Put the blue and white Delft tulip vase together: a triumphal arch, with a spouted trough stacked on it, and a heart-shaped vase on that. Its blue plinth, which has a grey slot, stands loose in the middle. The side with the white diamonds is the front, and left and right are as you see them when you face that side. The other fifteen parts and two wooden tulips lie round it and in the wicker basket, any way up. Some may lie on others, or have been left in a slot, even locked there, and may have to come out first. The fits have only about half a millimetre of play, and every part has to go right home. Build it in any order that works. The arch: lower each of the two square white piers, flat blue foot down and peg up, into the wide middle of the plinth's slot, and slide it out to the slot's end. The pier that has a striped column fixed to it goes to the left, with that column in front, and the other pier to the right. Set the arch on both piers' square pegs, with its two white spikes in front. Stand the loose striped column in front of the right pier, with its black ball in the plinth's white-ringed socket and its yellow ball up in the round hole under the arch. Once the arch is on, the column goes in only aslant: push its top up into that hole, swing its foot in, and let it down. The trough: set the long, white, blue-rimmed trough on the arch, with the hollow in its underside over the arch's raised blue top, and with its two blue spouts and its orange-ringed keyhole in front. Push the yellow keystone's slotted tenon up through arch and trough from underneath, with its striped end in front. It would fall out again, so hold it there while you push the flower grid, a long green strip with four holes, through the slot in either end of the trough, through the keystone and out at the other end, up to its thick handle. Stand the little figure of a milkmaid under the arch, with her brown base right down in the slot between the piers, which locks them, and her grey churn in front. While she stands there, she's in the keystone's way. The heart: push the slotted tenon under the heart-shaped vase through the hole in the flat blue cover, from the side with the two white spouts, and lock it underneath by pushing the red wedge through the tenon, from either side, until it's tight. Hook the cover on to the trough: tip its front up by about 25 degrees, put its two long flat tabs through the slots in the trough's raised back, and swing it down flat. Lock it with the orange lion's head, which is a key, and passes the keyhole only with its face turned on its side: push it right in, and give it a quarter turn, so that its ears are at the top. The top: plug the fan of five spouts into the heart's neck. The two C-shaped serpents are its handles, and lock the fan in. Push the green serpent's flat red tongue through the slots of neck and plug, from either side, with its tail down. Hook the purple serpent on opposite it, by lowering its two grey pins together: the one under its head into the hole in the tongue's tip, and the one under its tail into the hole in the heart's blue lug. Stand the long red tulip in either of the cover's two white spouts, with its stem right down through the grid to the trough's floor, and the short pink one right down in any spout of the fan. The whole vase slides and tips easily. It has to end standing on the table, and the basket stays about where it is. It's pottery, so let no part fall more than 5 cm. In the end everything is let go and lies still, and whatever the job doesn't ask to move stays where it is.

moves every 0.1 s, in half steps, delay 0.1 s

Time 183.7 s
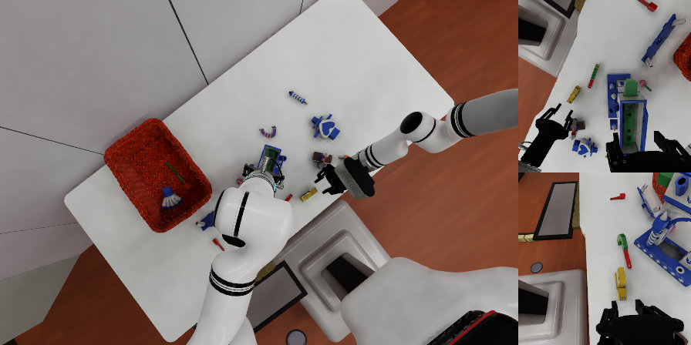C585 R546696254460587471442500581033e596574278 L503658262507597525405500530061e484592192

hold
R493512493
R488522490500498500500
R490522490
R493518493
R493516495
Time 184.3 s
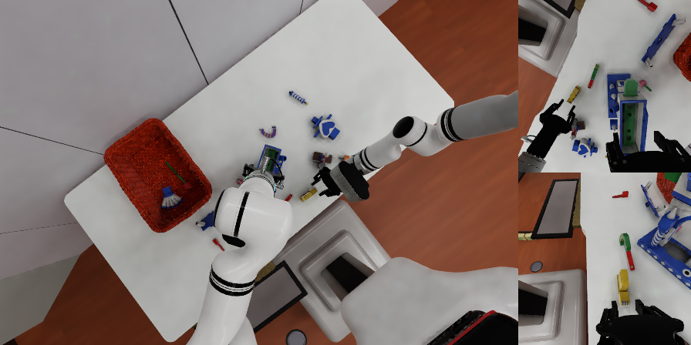C585 R544700252460587470441500581033e594577278 L503658262507597525405500530061e484592192

R493514495498500500500
R495510495
R497512495
R497512495
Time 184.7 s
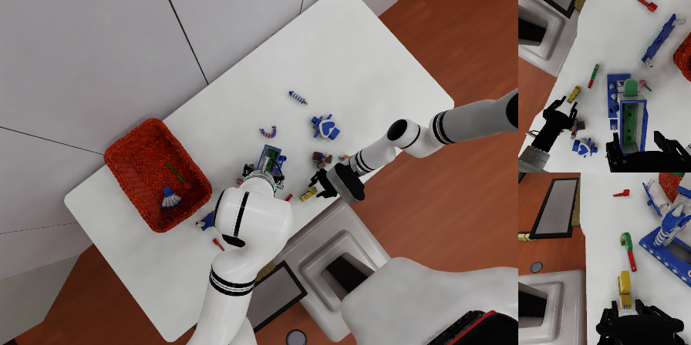C585 R543702252460587470440500580033e593580277 L503658262507597525405500530061e484592192

R497512495
R496506499
hold
hold
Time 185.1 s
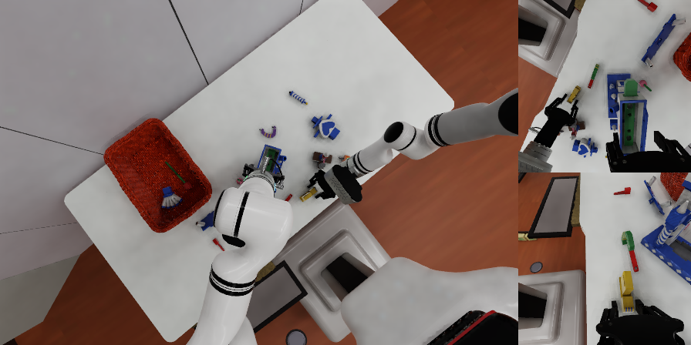C585 R542704251460587470440501580033e592581277 L503658262507597525405500530061e484592192

hold
hold
R500500500500500500468
R500500500500500500468
R500500500500500500481
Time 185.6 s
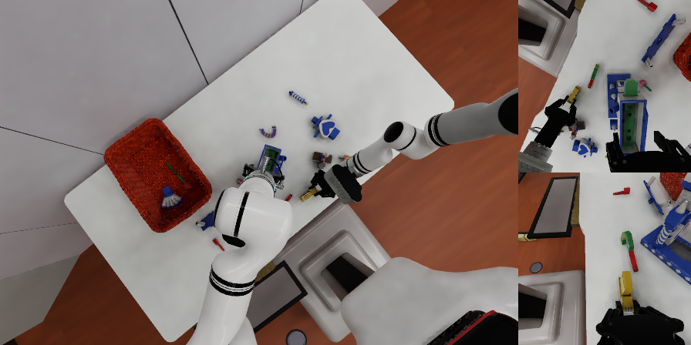C585 R542704251460586470441501580018e592581277 L503658262507597525405500530061e484592192

R500500500500500500485
R500500500500500500485
R500500500500500500485
R500484500
R500468500
R499446506
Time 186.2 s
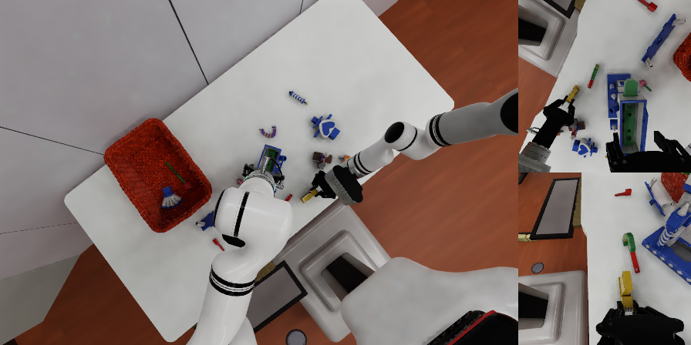C585 R542702250460586469440501580016e592579277 L503658262507597525405500530061e484592192

R499434508
R496458509
R496486509
hold
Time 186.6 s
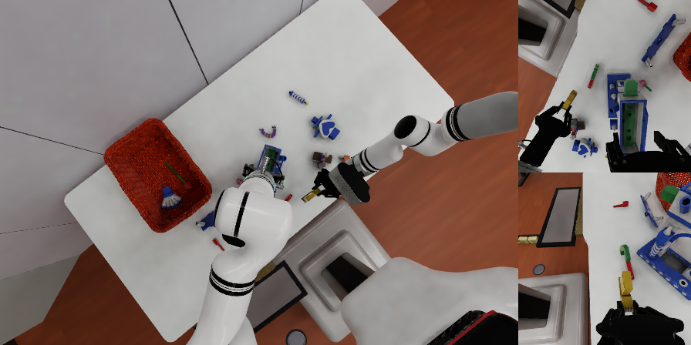C585 R542693251460586469440501580016e593571277 L503658262507597525405500530061e484592192

hold
hold
L499494496501486492477
L497490491502470486477
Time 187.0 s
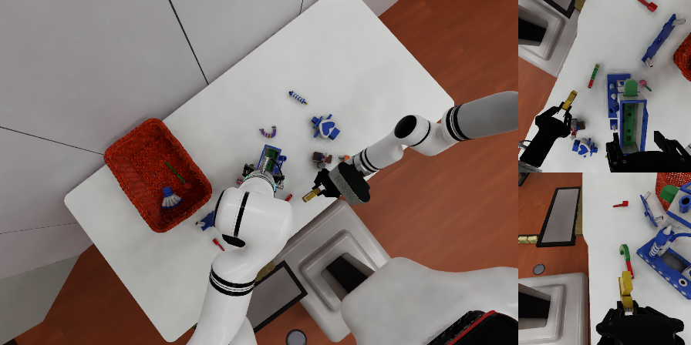C585 R542693251460586470441501580016e593570277 L503658262508596525404501528057e484593191

L494492487502466486486
L494492487505466485500
L494490487505466485500
L492490486504466487500
